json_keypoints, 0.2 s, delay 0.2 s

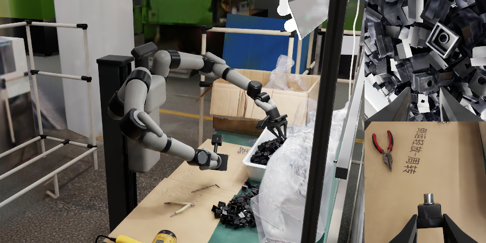R 375 -3 103, -6 88 -48, 100 8 1, 23. L 606 228 168, 45 -12 -89, -73 53 -44, 27. Base. Camera 767 -1520 860, -32 88 -34, 94 34 0
{"right": {"points": [382.3, -107.9, 160.6, 353.0, -4.3, 103.2, 396.4, -1.1, 103.5]}, "left": {"points": [551.8, 242.6, 273.8, 588.6, 240.9, 157.2, 622.9, 216.0, 177.9]}, "base": [0.0, 0.0, 0.000]}

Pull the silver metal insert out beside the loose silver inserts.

{"right": {"points": [382.4, -107.9, 160.5, 364.8, -3.5, 103.2, 384.8, -2.0, 103.4]}, "left": {"points": [534.7, 241.6, 275.5, 573.6, 232.7, 159.9, 605.7, 207.2, 182.1]}, "base": [-0.1, 0.0, 0.000]}
